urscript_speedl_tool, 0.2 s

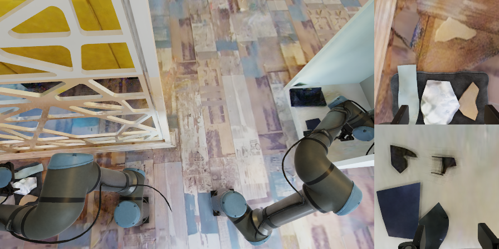R 895 1039 342, 0 100 0, 7 0 -100, 62. L -806 1027 68, 0 100 0, 35 0 -94, 87. Camera 1210, 3 94 35, 100 -4 0

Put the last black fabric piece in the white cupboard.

speedl(in_tool([-0.147, 0.016, -0.057, 0.00, 0.00, 0.00]), a=5) # right
rq_move(73) # right
speedl(in_tool([0.000, 0.000, 0.000, 0.00, 0.00, 0.00]), a=5) # left
rq_move(0) # left
